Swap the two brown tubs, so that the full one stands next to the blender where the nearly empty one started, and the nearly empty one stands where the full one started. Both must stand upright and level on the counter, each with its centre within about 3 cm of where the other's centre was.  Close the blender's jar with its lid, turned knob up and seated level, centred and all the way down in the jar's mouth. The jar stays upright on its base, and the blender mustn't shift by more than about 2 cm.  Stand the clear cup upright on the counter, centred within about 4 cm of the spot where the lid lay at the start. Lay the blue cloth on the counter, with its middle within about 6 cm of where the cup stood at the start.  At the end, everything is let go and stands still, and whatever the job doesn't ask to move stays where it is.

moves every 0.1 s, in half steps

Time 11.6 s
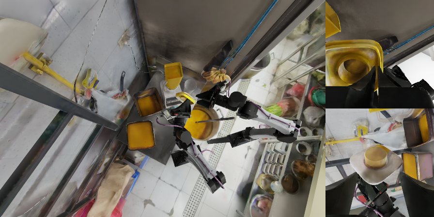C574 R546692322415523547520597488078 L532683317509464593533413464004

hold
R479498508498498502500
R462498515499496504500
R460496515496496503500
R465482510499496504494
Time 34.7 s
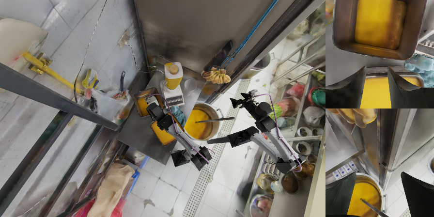C574 R623735341460525588591501541084 L483744314468576557587500550038

L436492526517514495500
L416492529519514495500
L443496520513512496500
L447494522516514497506
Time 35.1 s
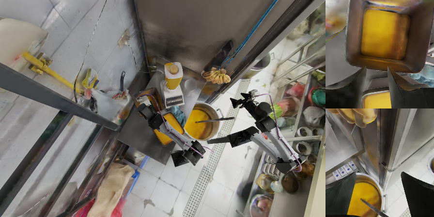C574 R623735341460525588591501541084 L472744318472573563588494546040

L439490525518514497506
L427490523518512497500
L438496517515510495500
L452496515514510498500
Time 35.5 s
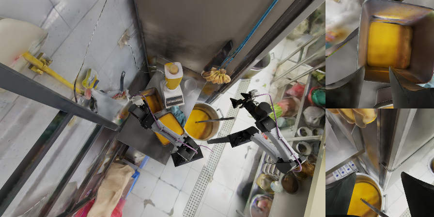C574 R623735341460525588591501541084 L462743321476569569590489543044

L458492514514510499500
L462492513512508500500
L467496508510506498500
L472498505508506499500
